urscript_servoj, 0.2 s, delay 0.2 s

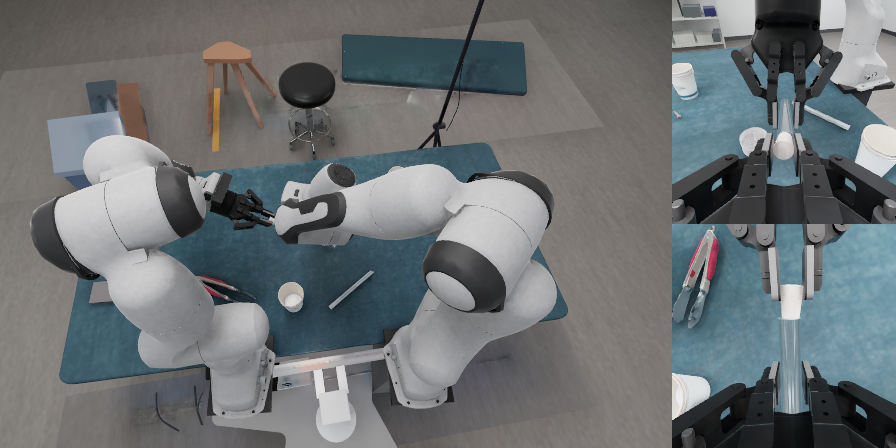R joints 64 -7 -18 -154 44 165 -116, 335 88 168, 10 41 -91, 97 -24 -1, 19. L joints 7 4 11 -143 -52 96 108, 357 167 195, -21 -88 -42, -97 23 1, 18. Camera -164 -9 1095, 48 -2 -88, -5 -100 0
servoj([1.1110, -0.1219, -0.3066, -2.6934, 0.7671, 2.8788, -2.0284]) # right
rq_move(198) # right
servoj([0.1207, 0.0776, 0.1956, -2.4975, -0.8998, 1.6670, 1.8773]) # left
rq_move(201) # left

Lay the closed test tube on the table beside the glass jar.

servoj([1.1097, -0.1211, -0.3067, -2.6927, 0.7663, 2.8786, -2.0284]) # right
rq_move(254) # right
servoj([0.1112, 0.0794, 0.1852, -2.5189, -0.9172, 1.6870, 1.8878]) # left
rq_move(255) # left
